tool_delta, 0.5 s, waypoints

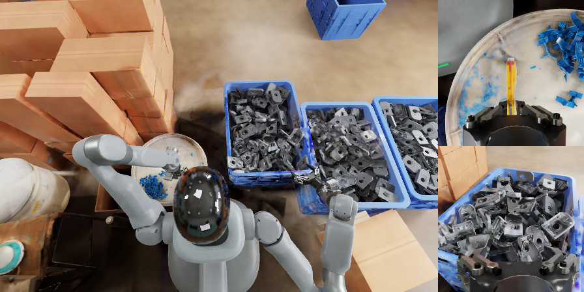R 423 1023 348, -29 58 76, 93 -1 36, 97. L -235 1173 339, 0 100 1, -98 0 22, 14. Camera 1570, 0 91 42, 100 0 0

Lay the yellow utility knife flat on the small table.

L508527460500500473486
